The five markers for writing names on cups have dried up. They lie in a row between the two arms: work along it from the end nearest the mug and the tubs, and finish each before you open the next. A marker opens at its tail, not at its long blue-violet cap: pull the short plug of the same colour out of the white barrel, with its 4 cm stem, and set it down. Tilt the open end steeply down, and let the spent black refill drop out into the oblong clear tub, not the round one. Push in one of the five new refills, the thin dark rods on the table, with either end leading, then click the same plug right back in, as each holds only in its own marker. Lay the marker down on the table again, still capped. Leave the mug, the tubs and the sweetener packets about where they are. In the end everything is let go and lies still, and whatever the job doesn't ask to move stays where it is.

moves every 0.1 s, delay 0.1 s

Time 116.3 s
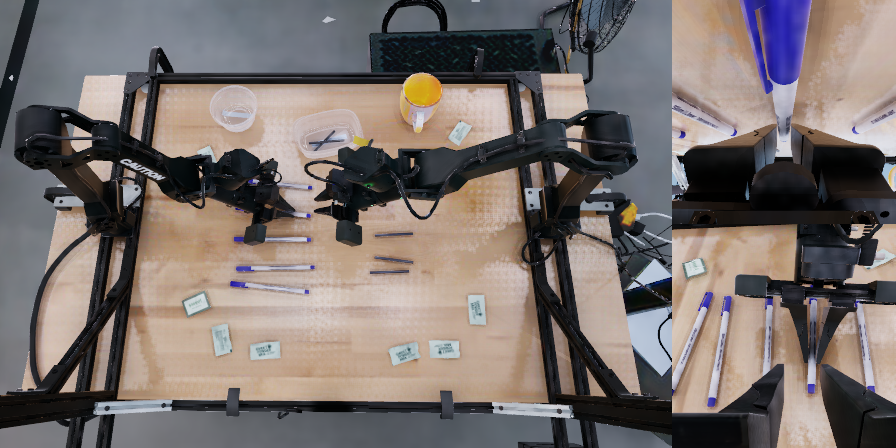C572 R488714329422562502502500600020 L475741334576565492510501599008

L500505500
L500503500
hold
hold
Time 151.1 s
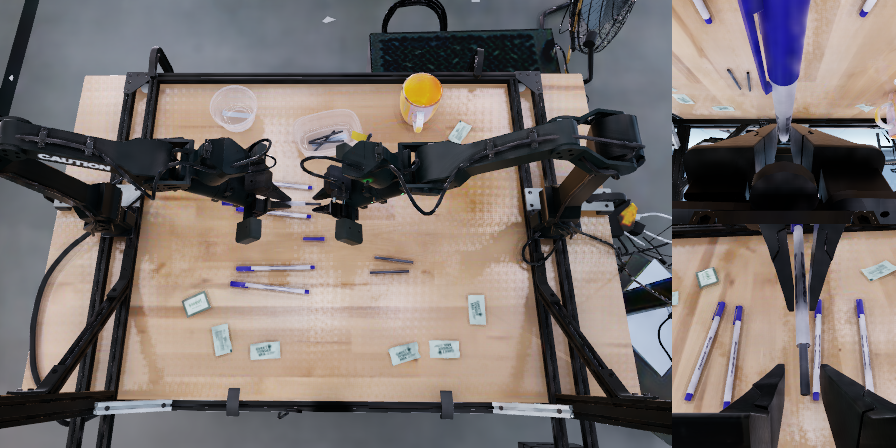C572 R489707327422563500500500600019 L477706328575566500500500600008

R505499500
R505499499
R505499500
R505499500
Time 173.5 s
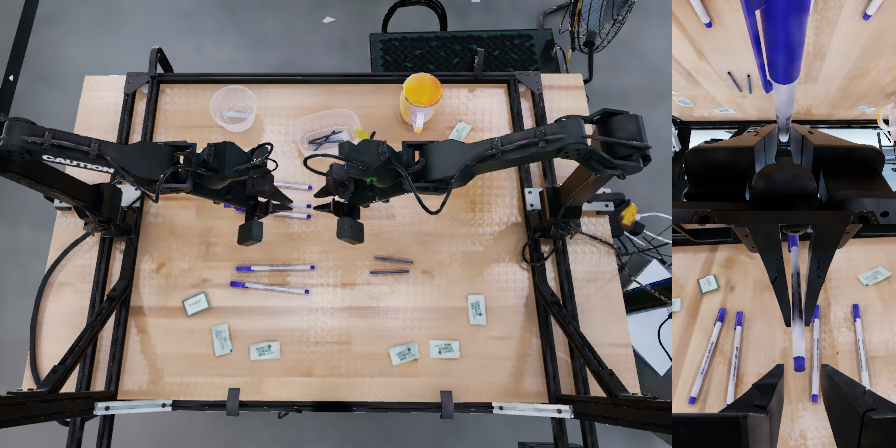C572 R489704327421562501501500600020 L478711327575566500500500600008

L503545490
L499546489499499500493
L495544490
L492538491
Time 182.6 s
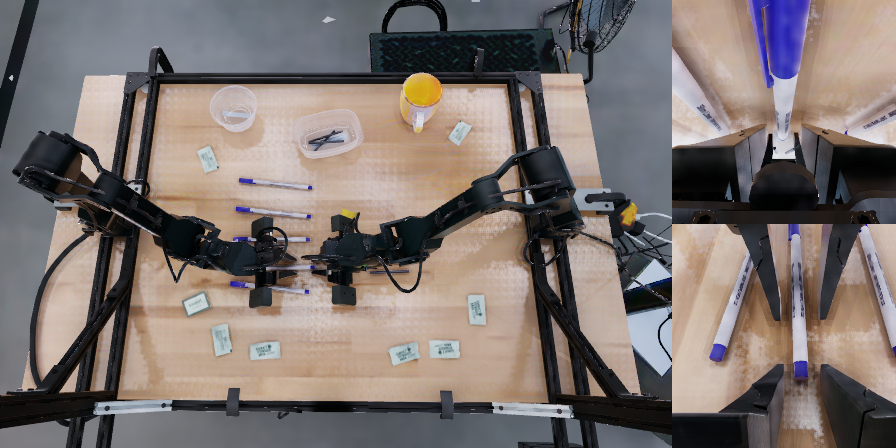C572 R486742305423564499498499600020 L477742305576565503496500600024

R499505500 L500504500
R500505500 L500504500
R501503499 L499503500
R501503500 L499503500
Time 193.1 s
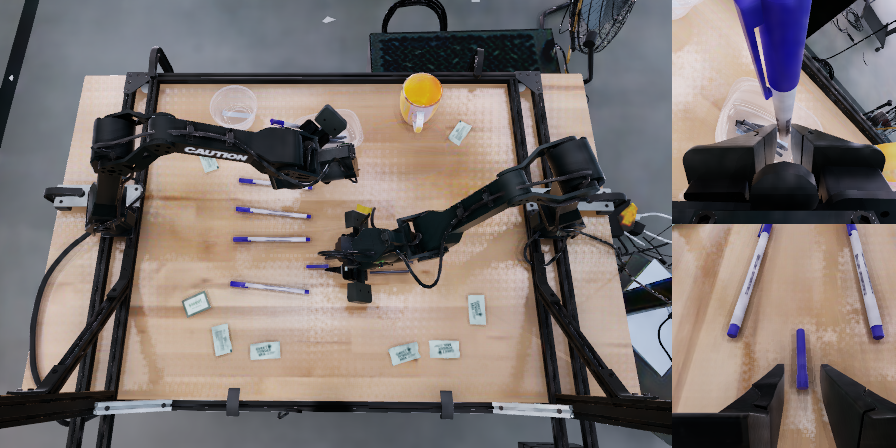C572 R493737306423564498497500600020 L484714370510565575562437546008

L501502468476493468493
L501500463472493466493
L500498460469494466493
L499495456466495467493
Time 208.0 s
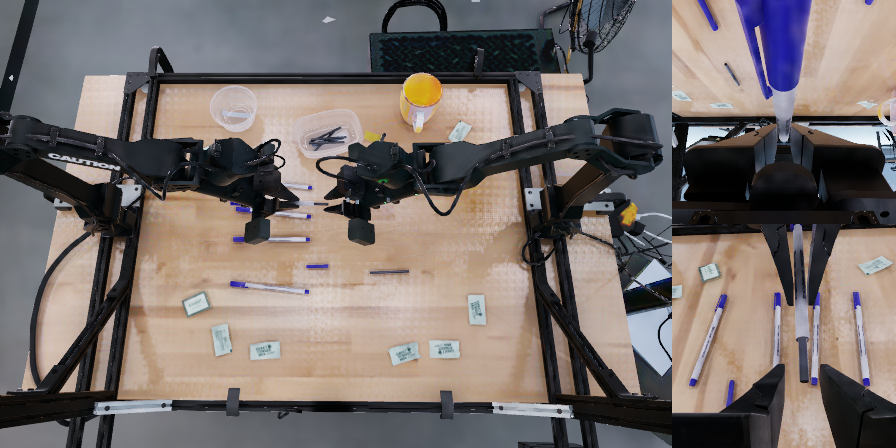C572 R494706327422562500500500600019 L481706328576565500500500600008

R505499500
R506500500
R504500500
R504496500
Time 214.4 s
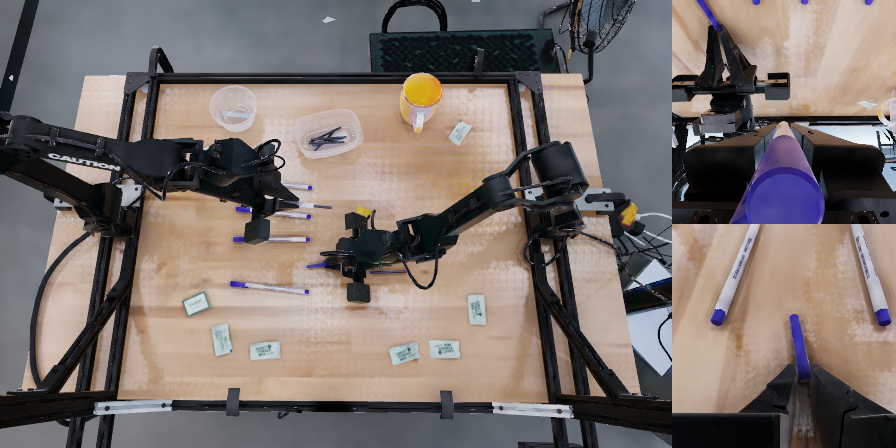C572 R493742307422563498497500600007 L480706328576565500500500600008

R500500500500500500493
hold
hold
R501495500
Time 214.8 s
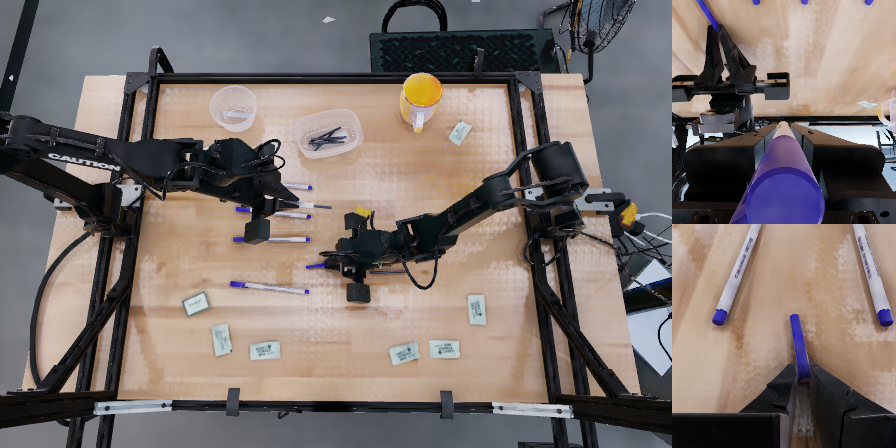C572 R493742307422563498497500600007 L480706328576565500500500600008

R501489500
R500484500
R499482500
R497482500
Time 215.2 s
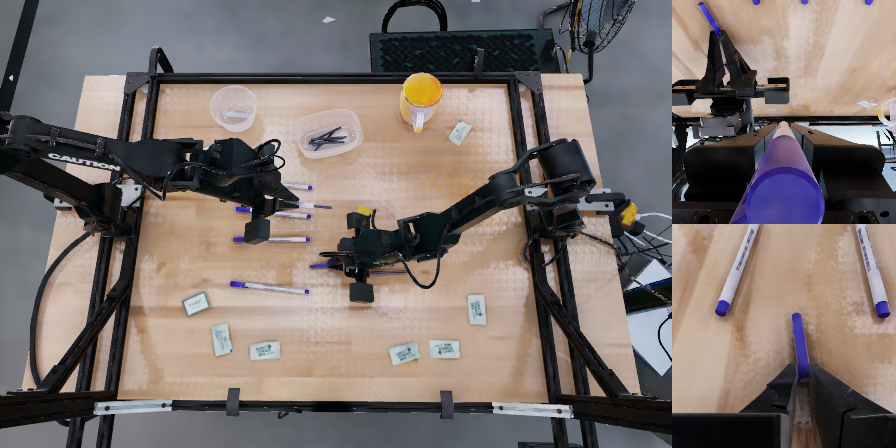C572 R495741306425566498497500600007 L480706328576565500500500600008

R496487500
R496492500
R497494500
R497494500
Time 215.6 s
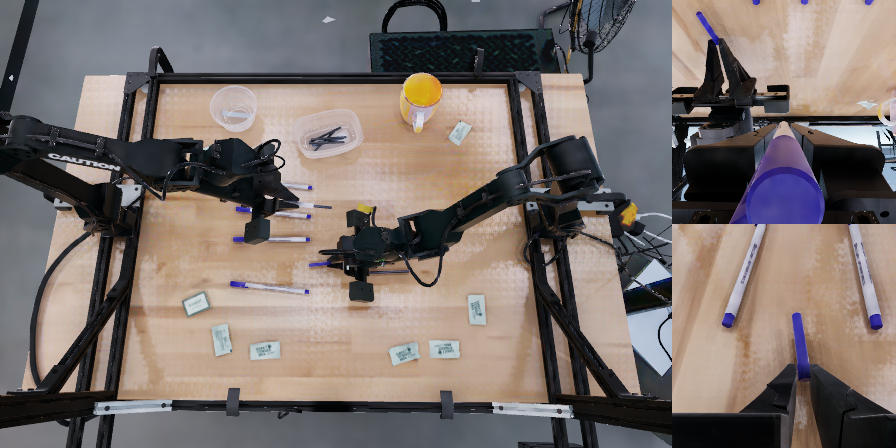C572 R495738306425566498496500600007 L480706328576565500500500600008

R497494500
R498496500
R499497500
hold
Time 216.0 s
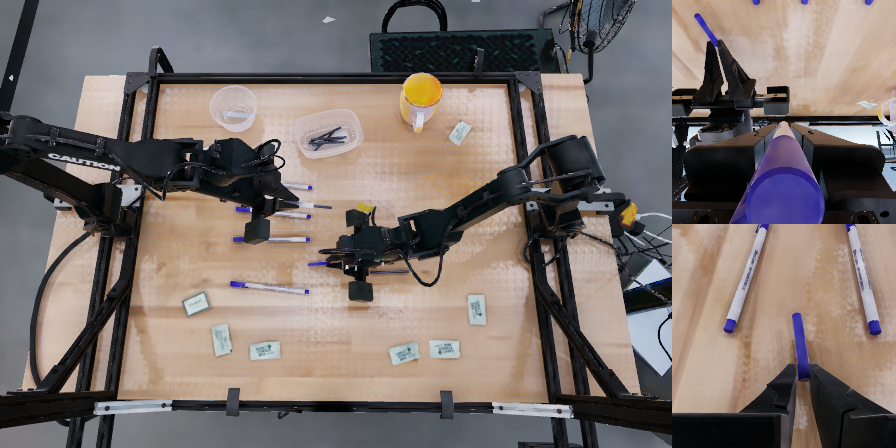C572 R494737306424565497497500600007 L480706328576565500500500600008

hold
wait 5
R501495503
R504482511
R510468521500501501494
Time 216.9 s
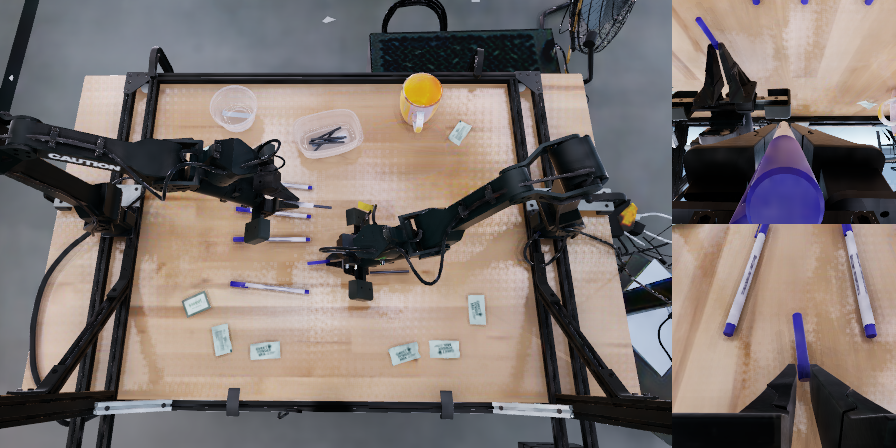C572 R494735307423564498497500600007 L480706328576565500500500600008

R517457529500502501494
R524452534500503501494
R529454534
R531461529501502501494
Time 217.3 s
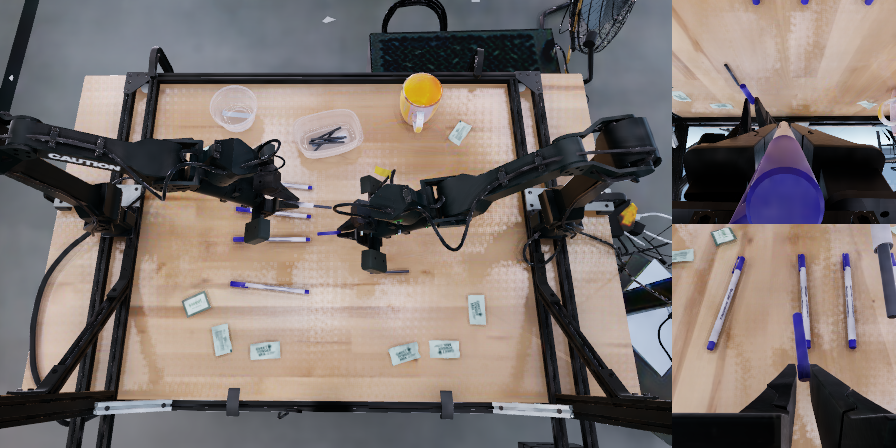C572 R503715321422563500500501600007 L480706328576565500500500600008

R528471523
R518482513
R508494505
R502500500
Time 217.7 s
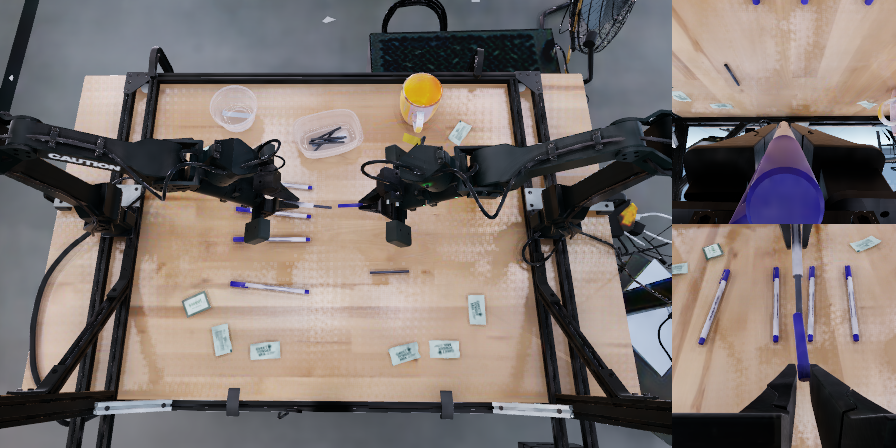C572 R510707327422562501502500600007 L480706328576565500500500600008

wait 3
R498499500
R496499500
R495500501
R497500501
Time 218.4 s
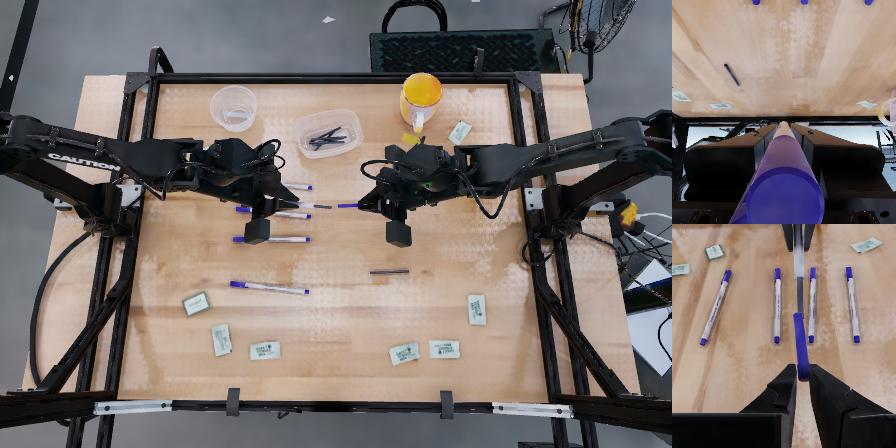C572 R509707327422562501501500600007 L480706328576565500500500600008

hold
hold
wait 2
R496503500500503500494
R494505500500505500494
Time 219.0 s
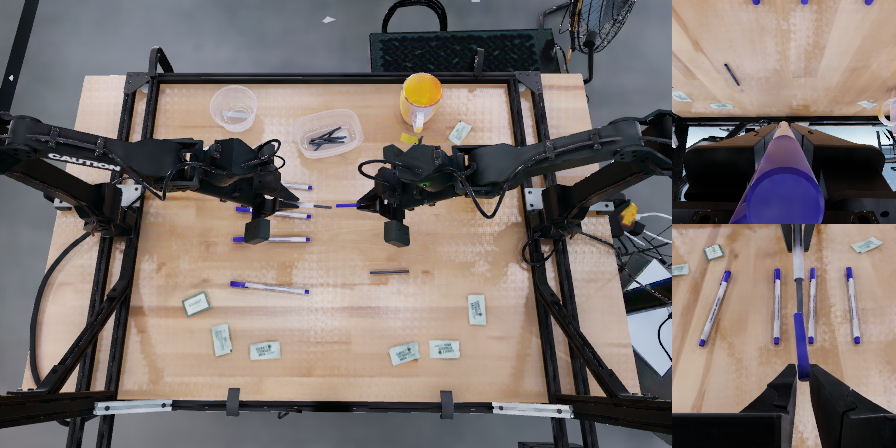C572 R509707327422563502502500600007 L480706328576565500500500600008

R495504499500504500494
R494501500
R493499501
R493499500
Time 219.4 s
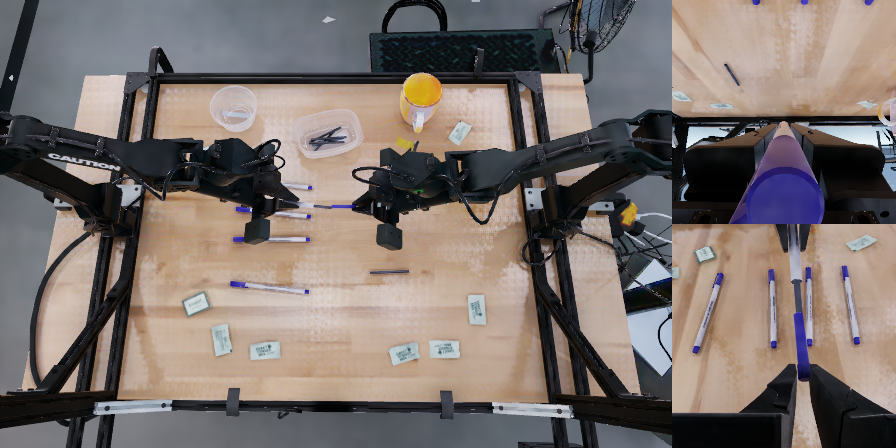C572 R506708327422562505506500600007 L480706328576565500500500600008

R494498501
R495500500
R495500500
R494500500
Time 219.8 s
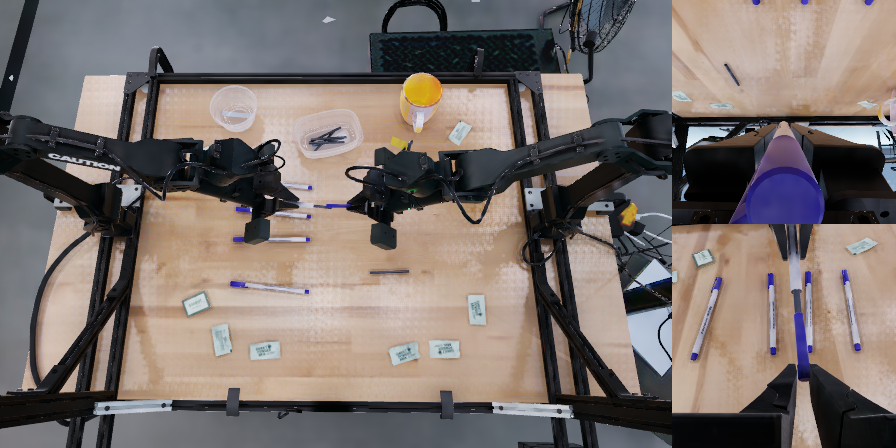C572 R504708327422563505506500600007 L480706328576565500500500600008

R495499500
R495499500
R495499500
R495500500
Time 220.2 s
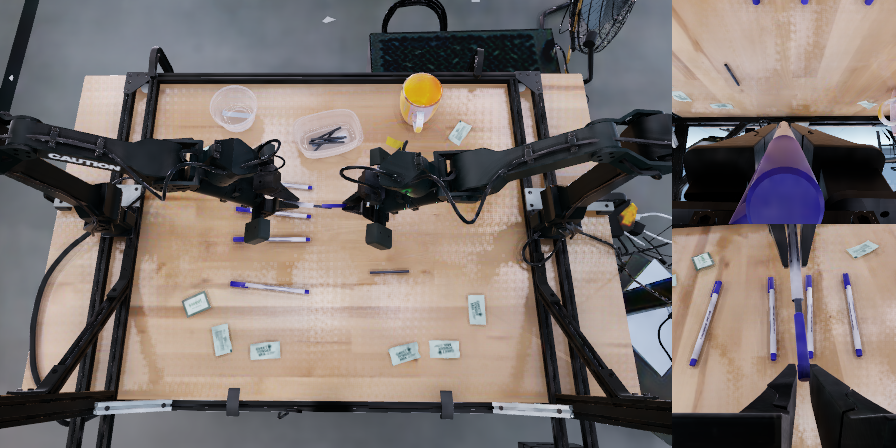C572 R502708327422563505506500600007 L480706328576565500500500600008

R495500500
R495500500
R495499501
R496500501
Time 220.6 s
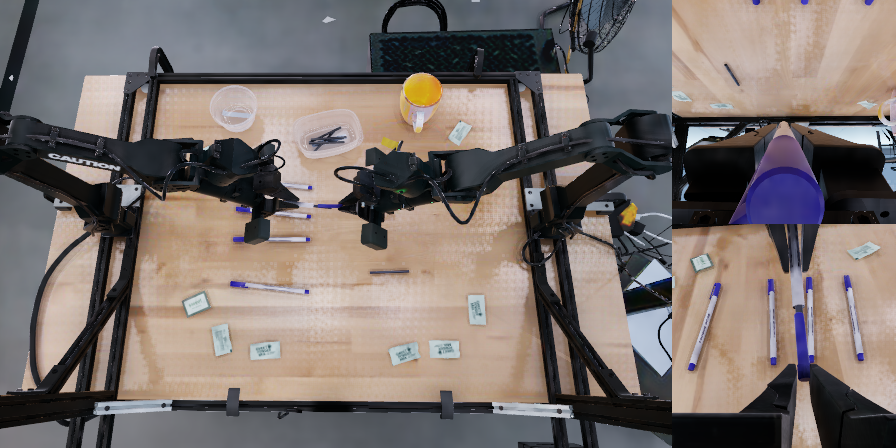C572 R500708327422563505506500600007 L480706328576565500500500600008

R497499500
hold
hold
hold
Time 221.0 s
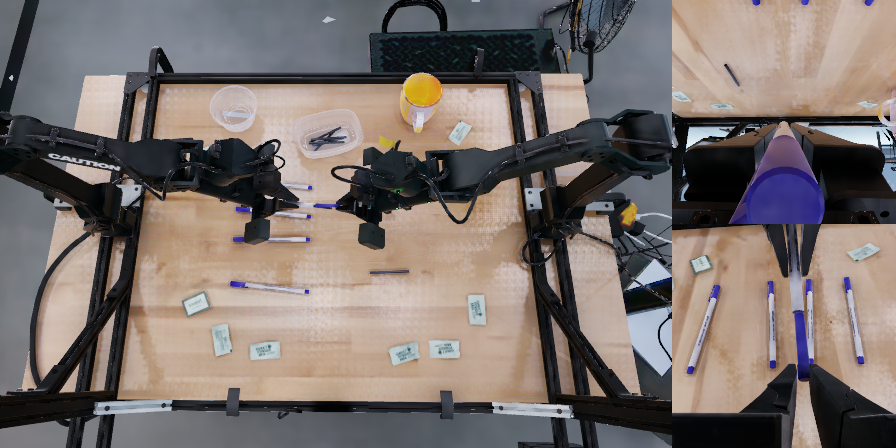C572 R499708327422562505506500600007 L480706328576565500500500600008

R499499500
R497500500
R496501500
R496500500
R496501500
R496500500
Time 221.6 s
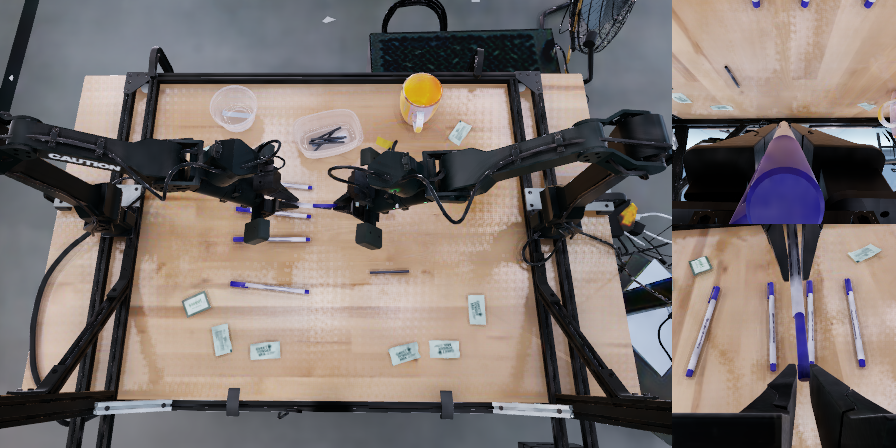C572 R498709327422563505506500600007 L480707328575566500500500600008

R497500500
R498499500 L502498500
L502498500
L501498501
L501498500
L501498500
R499498500 L502497500
R499498500 L501498500
R499498500 L502497500
L502498501
R499499500 L501498500
R498498500 L501498500
L501497499
R499498500 L502497501
R501498500 L502497500
R503498500 L501498501
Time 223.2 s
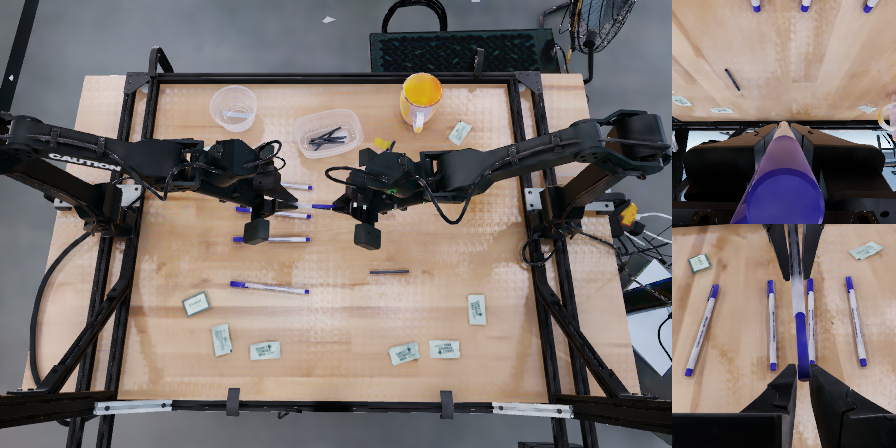C572 R498709327423563505506500600007 L480707328575566500500500600008

R504499500 L501498500
R504500500
R504500500
R504501500
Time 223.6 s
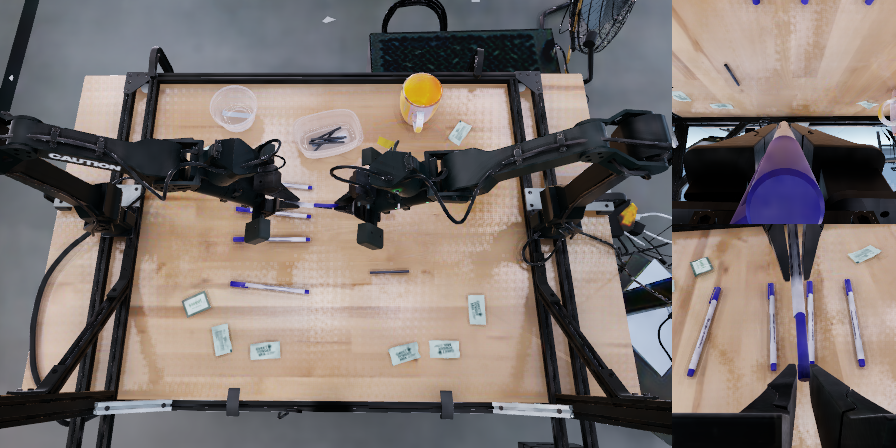C572 R499708327422562505506500600007 L481706328576565500500500600008

R502501500
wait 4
R498500500
R497501500
R496500500
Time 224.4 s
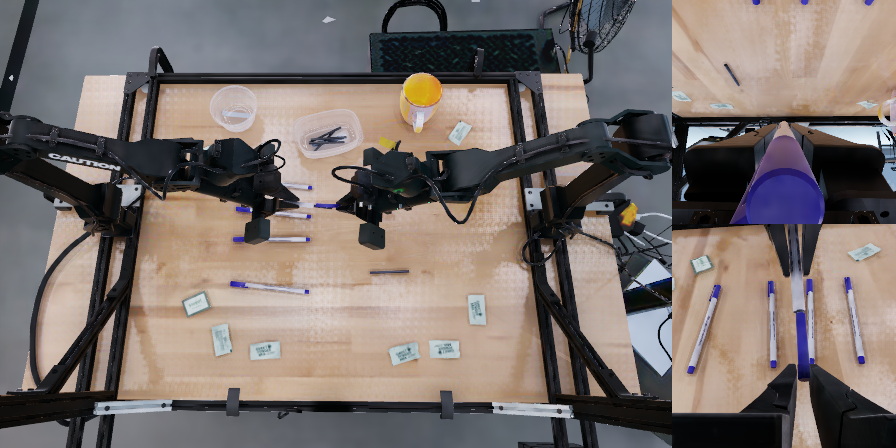C572 R499708327422562505506500600007 L480706328576565500500500600008

R495500500
R495501500
R496500501
hold
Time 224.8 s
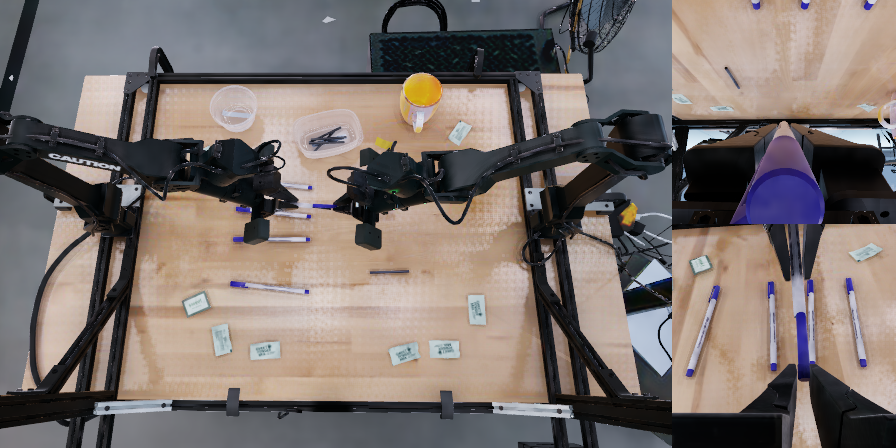C572 R498709327422563505506500600007 L480707328575566500500500600008

R499498500
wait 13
R501499500
R502499500 L501498501
R504500500 L501498501
R505500500
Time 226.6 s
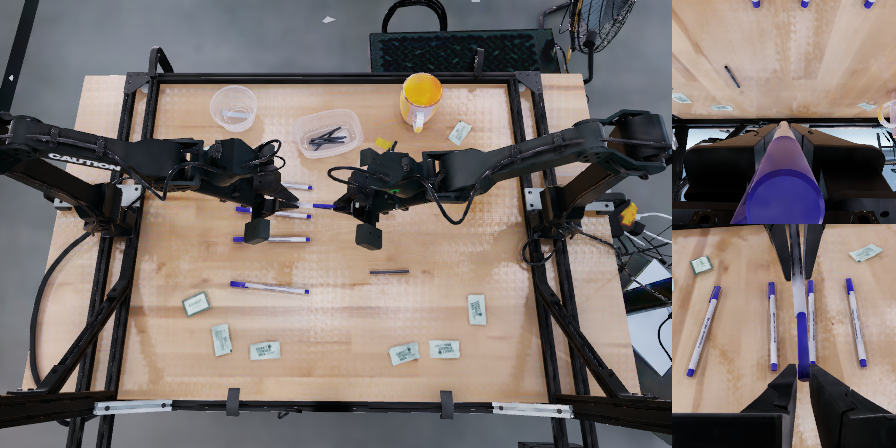C572 R498708327422562505506500600007 L480706328575566500500500600008

R506500500
R505502500
R502501500
hold
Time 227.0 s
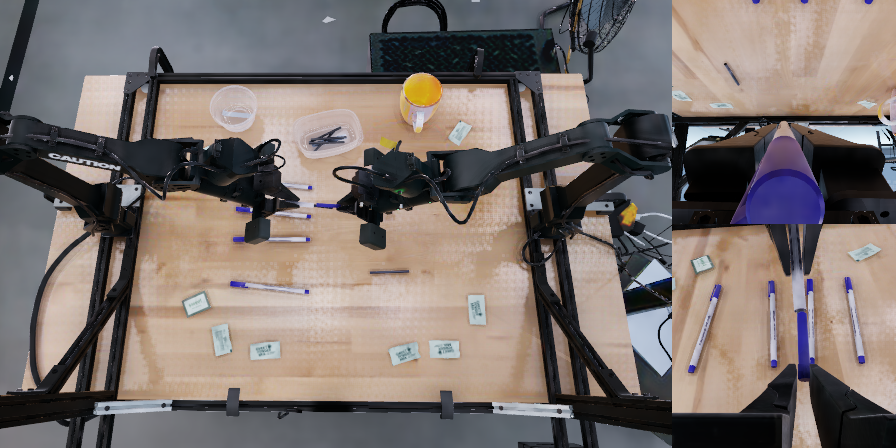C572 R500708327422562505506500600007 L481706328576565500500500600008

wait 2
R498500500
R496500500
R496500499
R497501500
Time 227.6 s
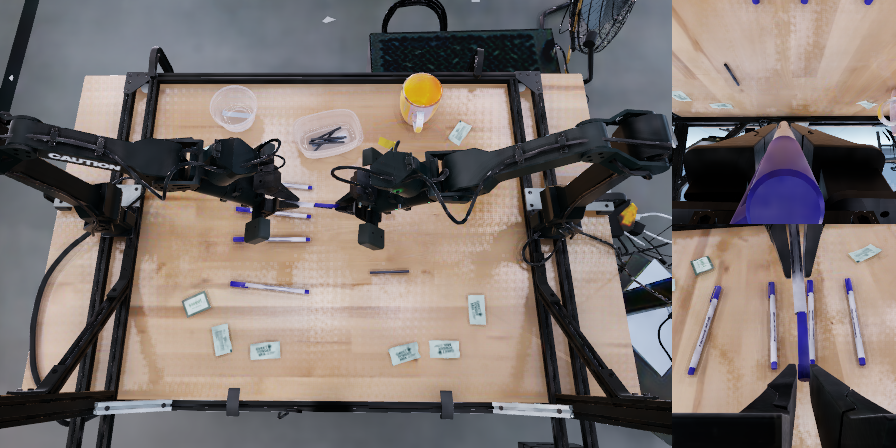C572 R498708327422562505506500600007 L480706328576565500500500600008

R496501500
R497500500
R498500500
hold
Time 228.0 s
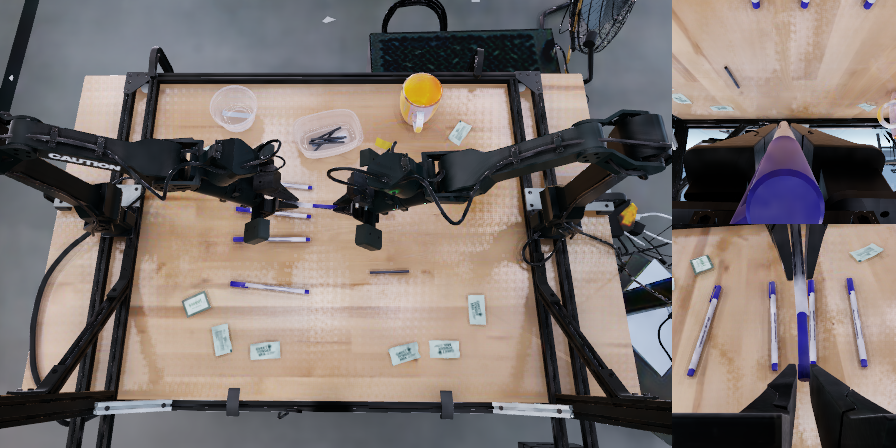C572 R498709327422563505506500600007 L480707328575566500500500600008

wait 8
R502500500
R503499500
R505501501
R505501500
R506501500
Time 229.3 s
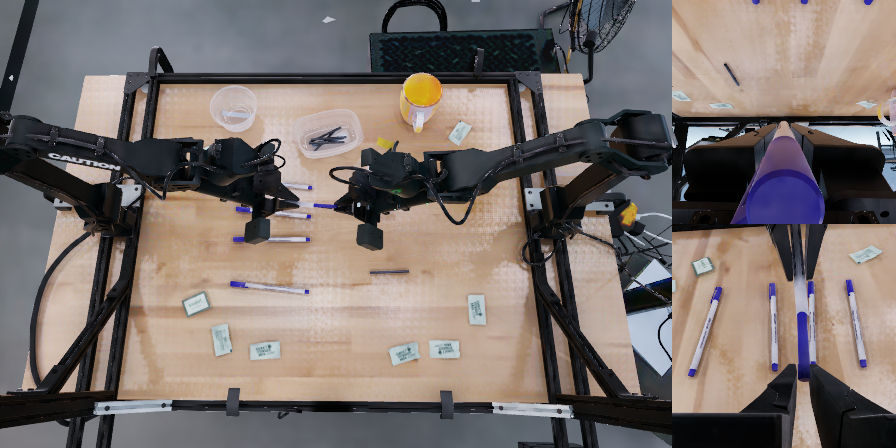C572 R499708327422562505506500600007 L481706328576565500500500600008

R505501500 L499502500
R503502500
R502501500
R501501501
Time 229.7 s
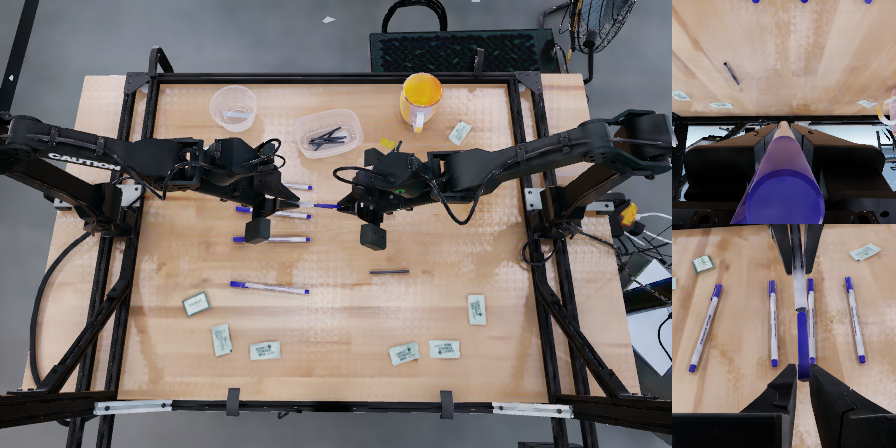C572 R500708327422562505506500600007 L481706328576565500500500600008

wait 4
R499500500
R497500500
R496499500
R496499500
R496500500
R495499500
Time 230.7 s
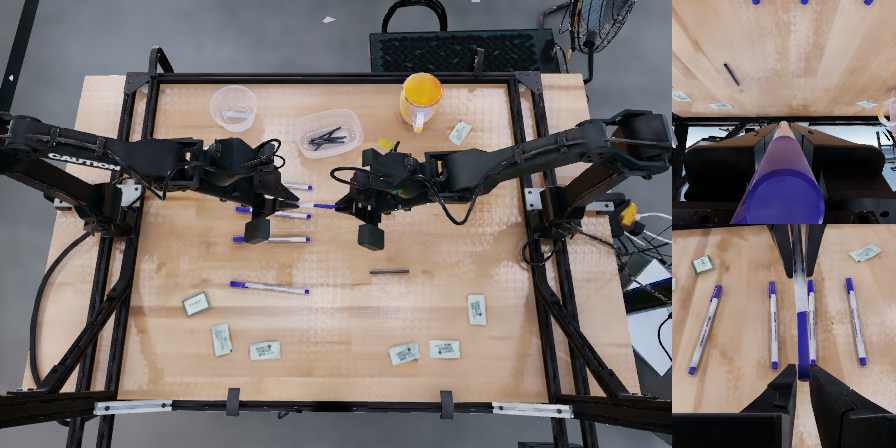C572 R498708327422562505506500600007 L480706328576565500500500600008

R495499500
R496500501
hold
L501498500
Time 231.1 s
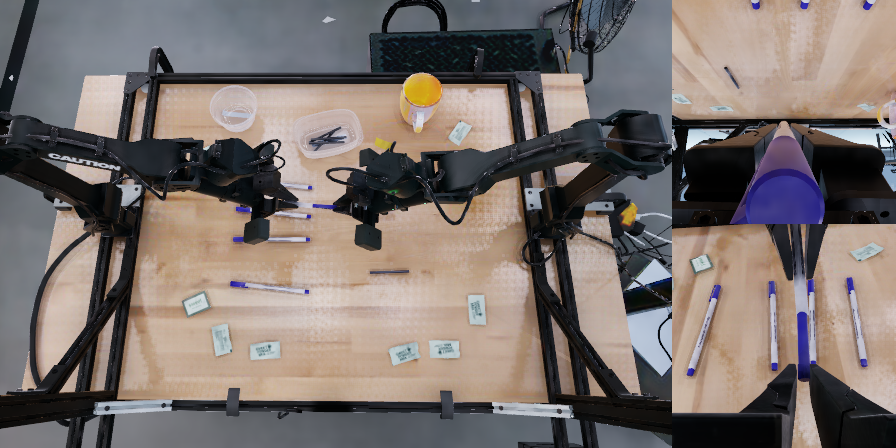C572 R498709327423563505506500600007 L480707328575566500500500600008

L502498499
R499498500 L501498500
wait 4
R504498500
R509497500
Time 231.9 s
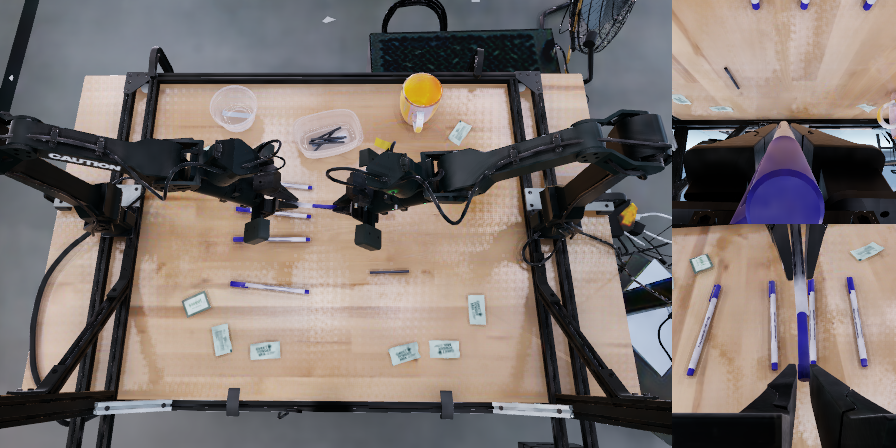C572 R498709327423563505506500600007 L480707328575566500500500600008

R511498500
R511500500499499500494 L499502500
R510501500
R509501500
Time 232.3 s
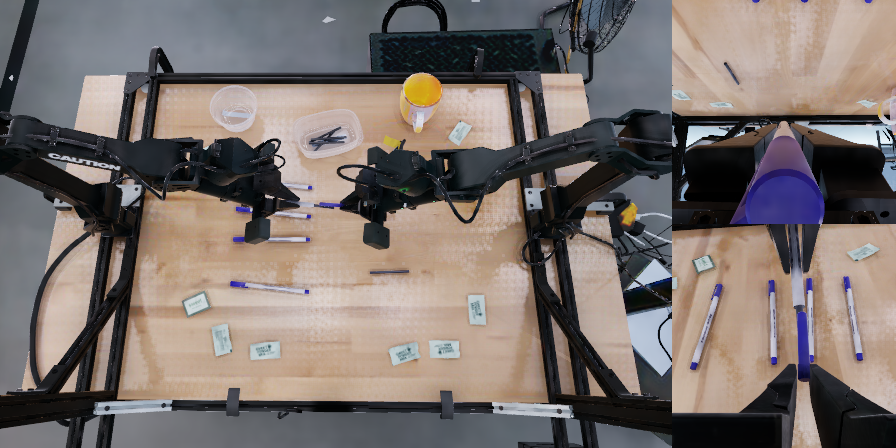C572 R501707327422562504506500600007 L481706328576565500500500600008

R509500500500499500494
R508500500
R507501500
R507501500500499500494
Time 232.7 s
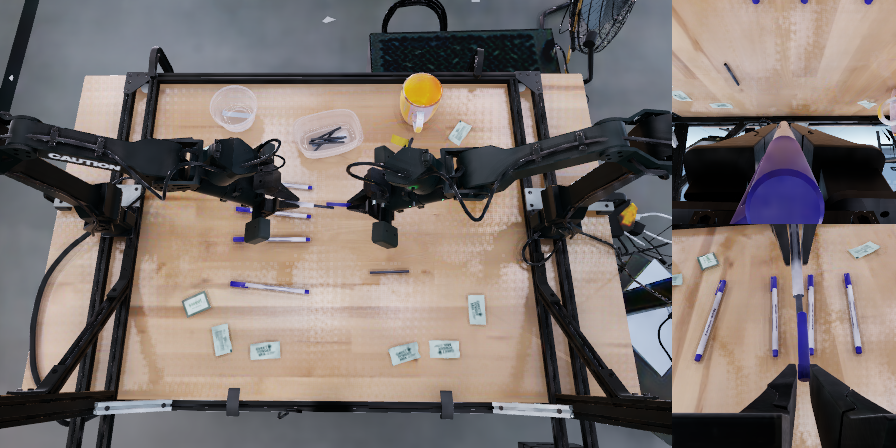C572 R505707327422562503505501600007 L481706328576565500500500600008

R506501500
R506501500
R505500500500499499494
R505500501
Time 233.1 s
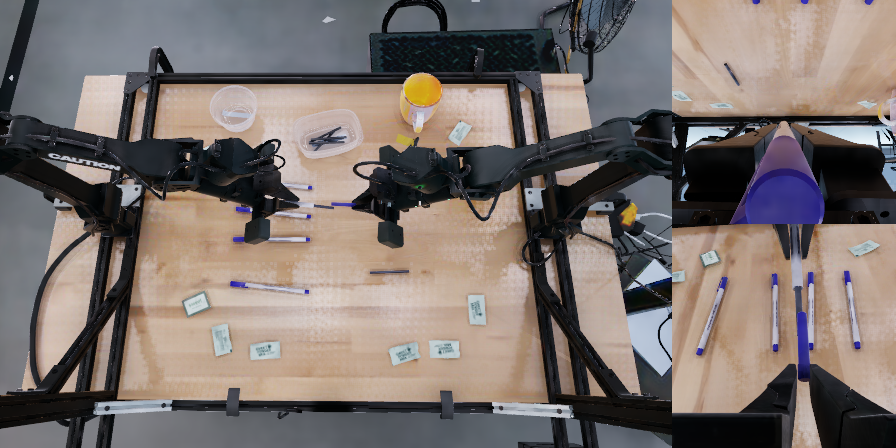C572 R507707327421562503504500600007 L481706328576565500500500600008

R504500500
R505500500
R505500500
R505501500500499500494
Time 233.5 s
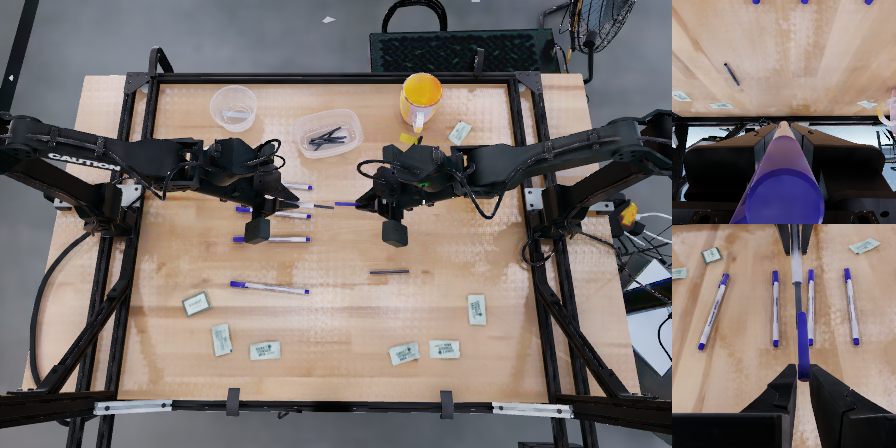C572 R509707327422562502503500600007 L481706328576565500500500600008

R505501500
R505500500
R503500500
L500499501500500492493
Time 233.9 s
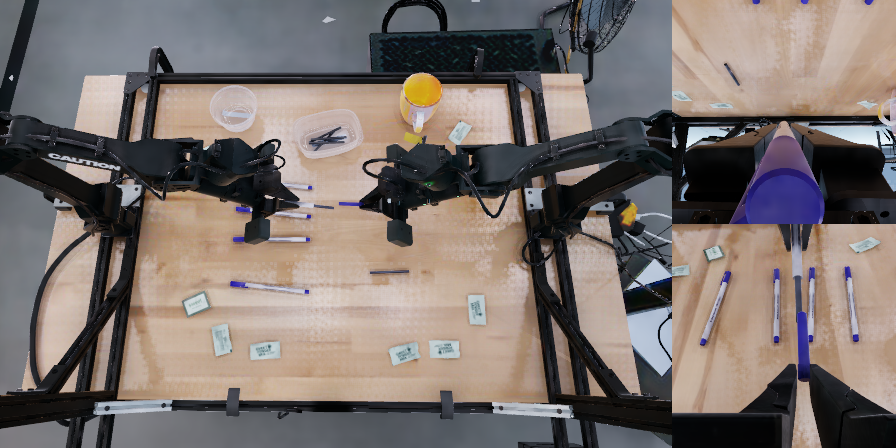C572 R510706327422562501502500600007 L481706328576565500500500600008

L500499500499500484493
L500499500499500479493
L500497500499500479493
L500498500500500488493
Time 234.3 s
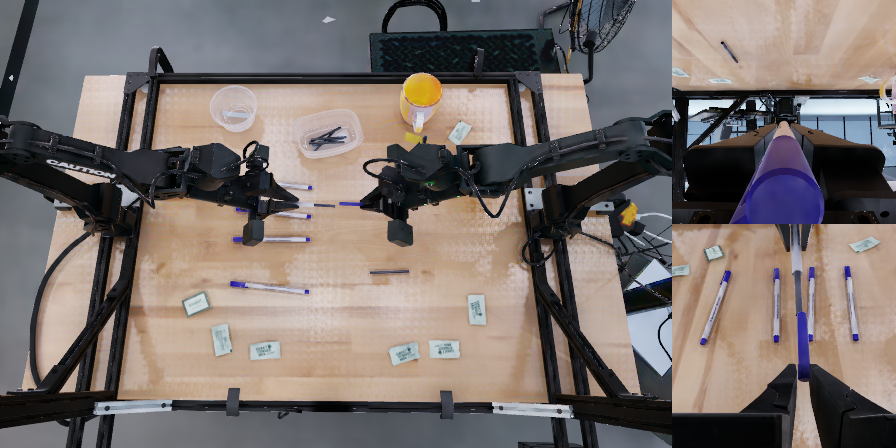C572 R510706327422562501502500600007 L481706328588548500500500600008

L500499501500500496493
hold
hold
hold
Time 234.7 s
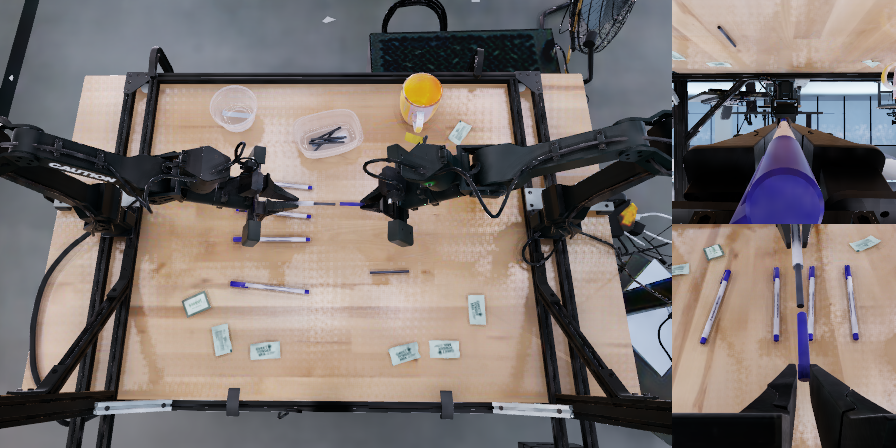C572 R511707327422562501502500600007 L481705328591541500500500600008

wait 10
R496500500501499499494
R492499500501498499494
R490498500500498498494
R491499500
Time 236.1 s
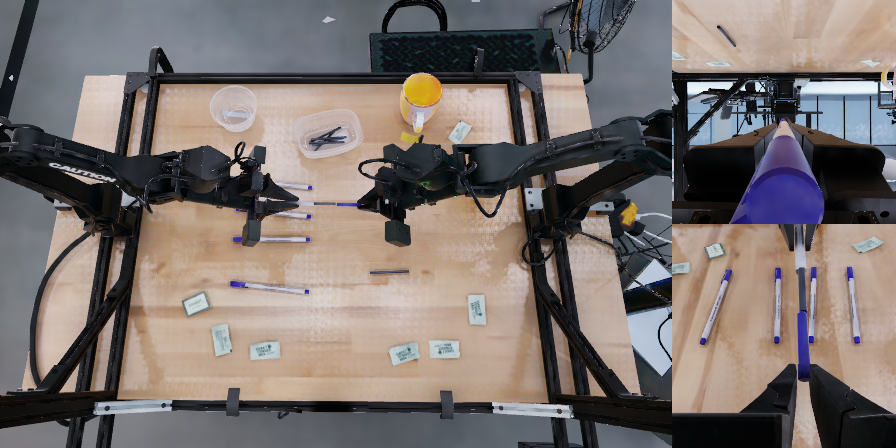C572 R508706327423563500500500600007 L481705328591541500500500600008

R492499500
R492500500
R492499501
R493499501
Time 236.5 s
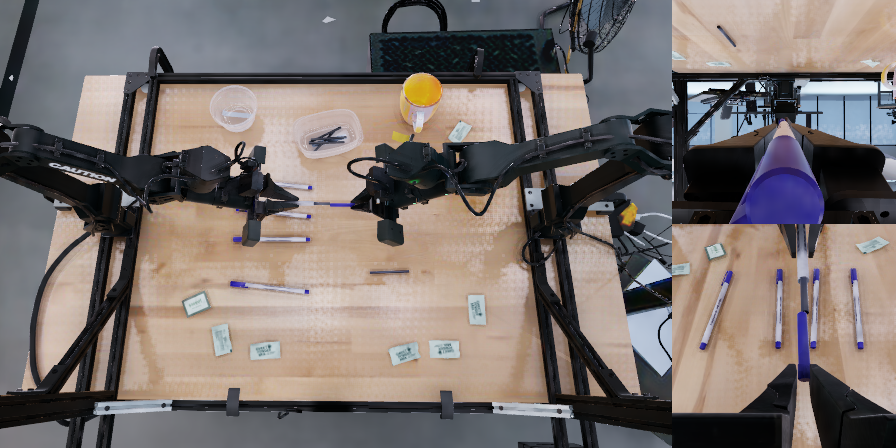C572 R505707327423564500500500600007 L481705328591541500500500600008

R494499500
R495500500
R494499500
R494499501
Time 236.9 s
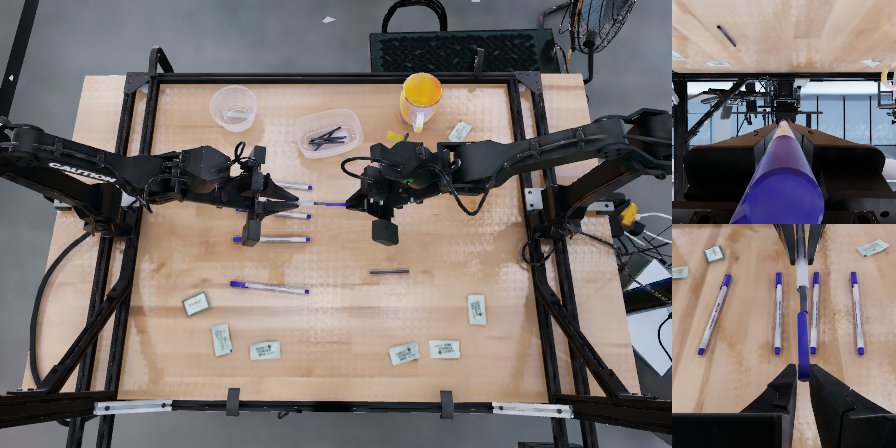C572 R503706327423564500500500600007 L481705328591541500500500600008

R495499500
R495499500
R494499500
R494499501
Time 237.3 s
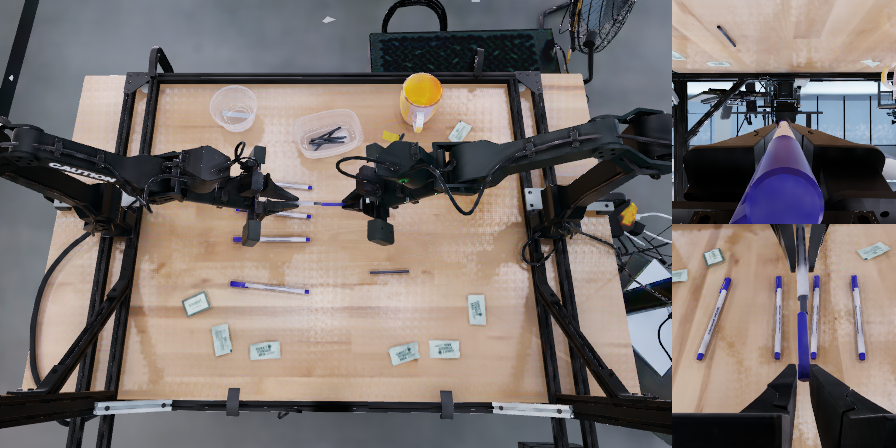C572 R502706327423564500500500600007 L481705328591541500500500600008

R494499501
R495500500
R498500500
hold
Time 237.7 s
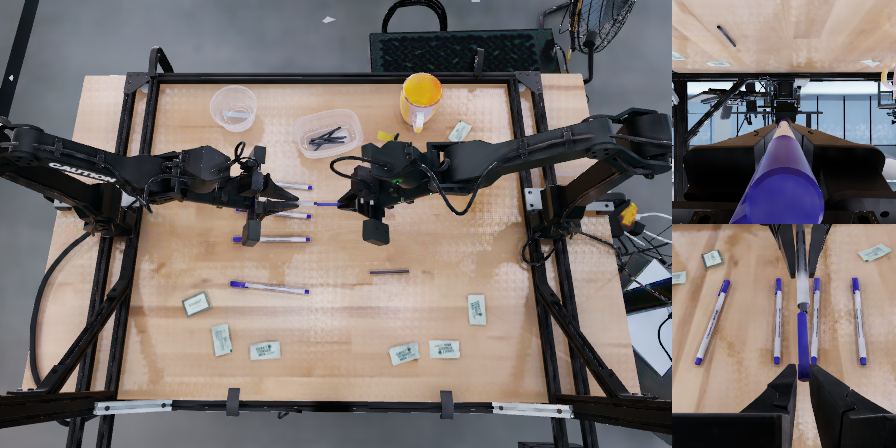C572 R500707327423564500500500600007 L481705328591541500500500600008

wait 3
R497499500
R496499500
R496500501
R496500501
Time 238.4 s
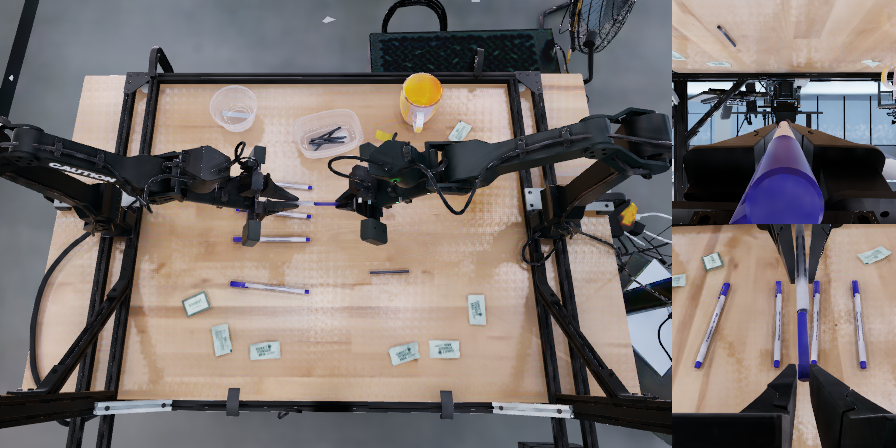C572 R499706327423564500500500600007 L481705328591541500500500600008

R495500500
R496500500
R497500500
hold
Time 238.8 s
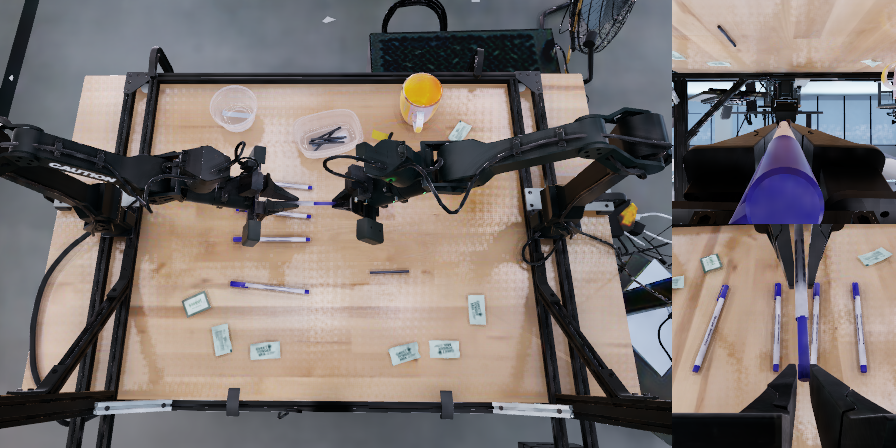C572 R497706327423564500500500600007 L481705328591541500500500600008

hold
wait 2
R494500500
R488499500501500501494
R486499500
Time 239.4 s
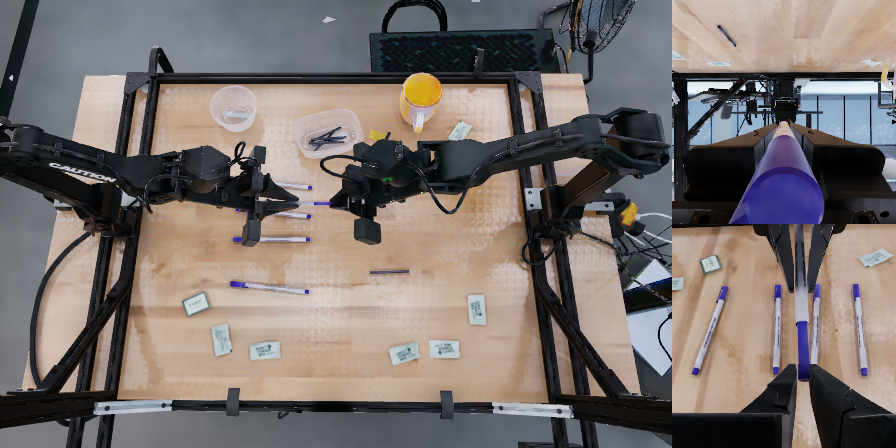C572 R495706327423564500500500600007 L481705328591541500500500600008

R487499501
R490499501
R493499500
R494500500
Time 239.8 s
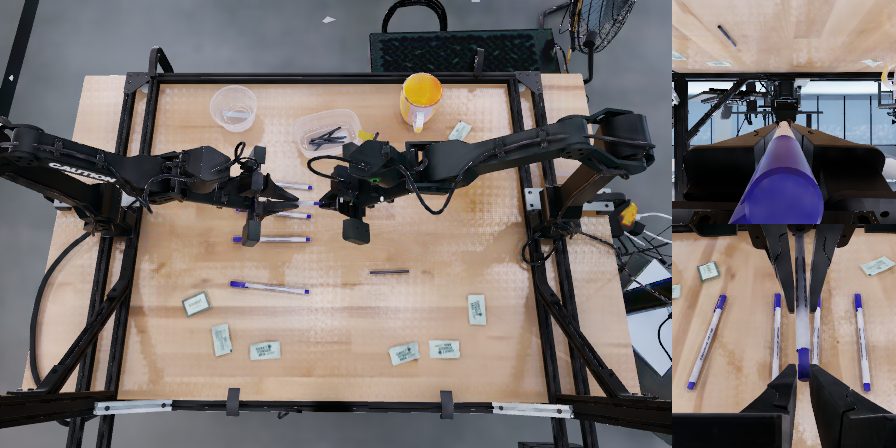C572 R491706327423564500500500600007 L481705328591541500500500600008

R493500500
R494500501
R493499501
R492497499 L502497500
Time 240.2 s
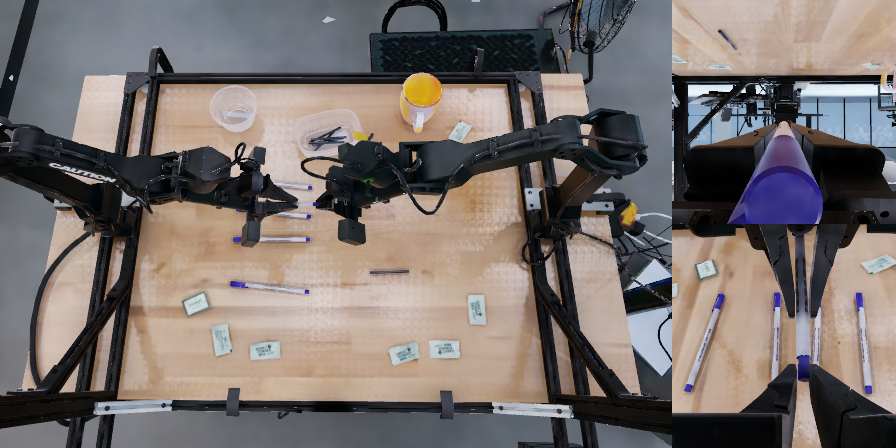C572 R489707327424565500500500600007 L480706328591542500500500600008

R494498500 L501497500
R497499500 L501498500
R498497500 L501497500
R498497500 L501497500
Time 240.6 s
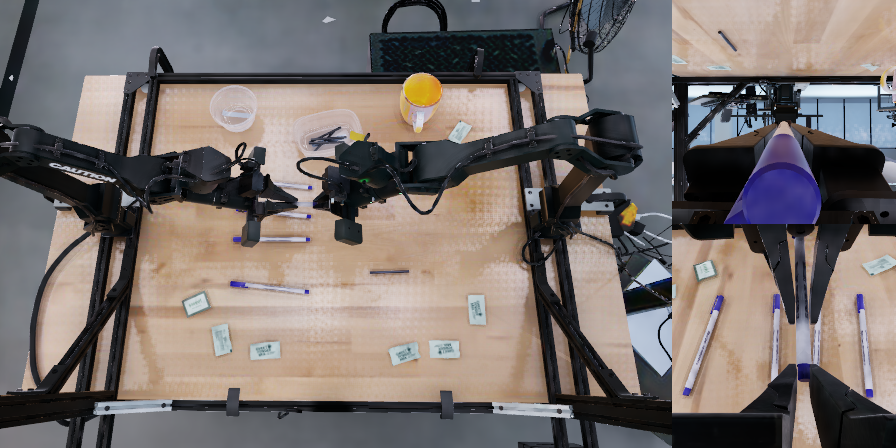C572 R488707328424565500500500600007 L480707328591542500500500600008

R501498500 L501498500
R503497500 L501497499
R503497500 L501497500
R501499500500501501515 L501498500
R500499500500501501515
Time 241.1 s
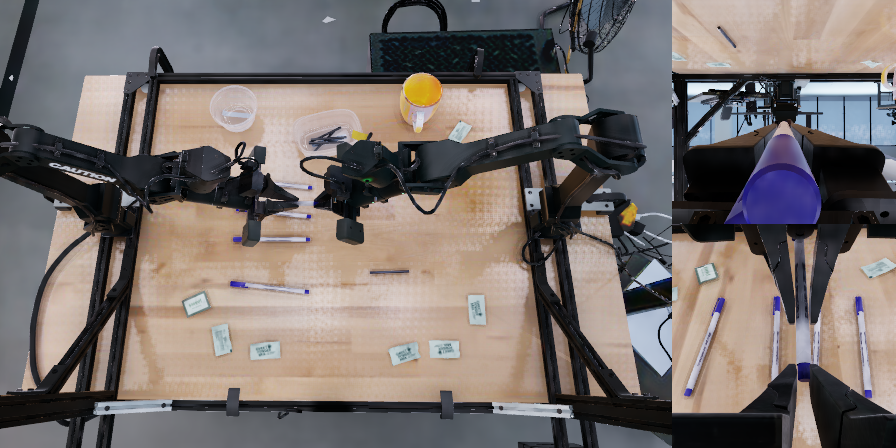C572 R489706328423564500500499600008 L481705328591541500500500600008

R500500500499500500512
hold
hold
hold
